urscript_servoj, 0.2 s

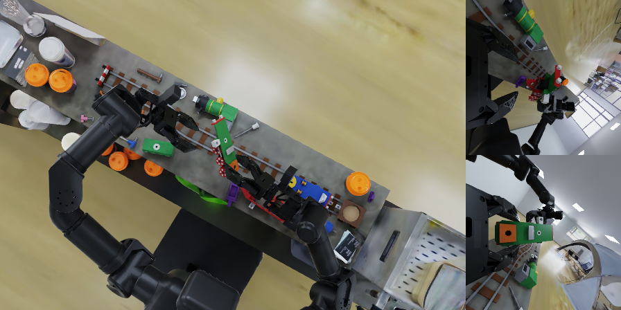R joints -59 -32 53 -102 -115 38 -1, 446 152 228, 12 98 -12, 65 -17 -74, 64. L joints 29 121 23 -86 98 40 -68, 449 273 212, 4 -82 -56, -68 -44 59, 82. Camera 389 102 1438, 6 4 -100, 52 -85 0
servoj([-1.0248, -0.5665, 0.9224, -1.7748, -1.9994, 0.6585, -0.0155]) # right
rq_move(82) # right
servoj([0.5078, 2.1143, 0.4067, -1.5043, 1.7134, 0.7003, -1.1927]) # left
rq_move(33) # left

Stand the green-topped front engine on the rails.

servoj([-1.1879, -0.4839, 0.9481, -1.6123, -1.8355, 0.8208, 0.1163]) # right
rq_move(192) # right
servoj([0.4418, 2.1632, 0.3882, -1.4902, 1.4915, 0.6422, -1.2546]) # left
rq_move(34) # left
